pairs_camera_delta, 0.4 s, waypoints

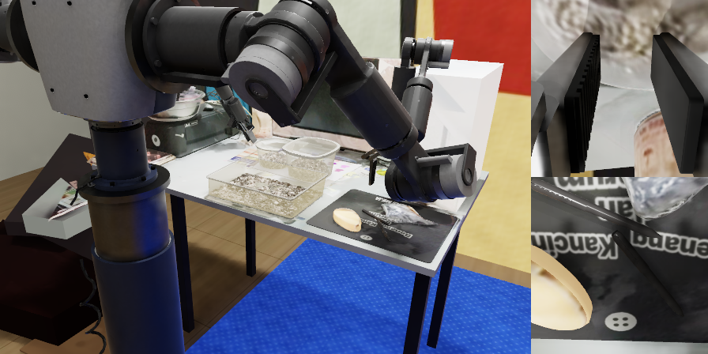R 306 28 1083, -4 93 37, 83 24 -51, 74. L -59 -153 1694, 39 67 63, -64 -29 71, 23. Camera 539, 0 -92 -39

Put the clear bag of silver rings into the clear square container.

R: position x=-3 y=+0 z=+1 rotation rx=-0.1 ry=+0.0 rz=+0.1 | L: position x=-20 y=+5 z=-9 rotation rx=-2.6 ry=-1.3 rz=+2.7 grip=+1
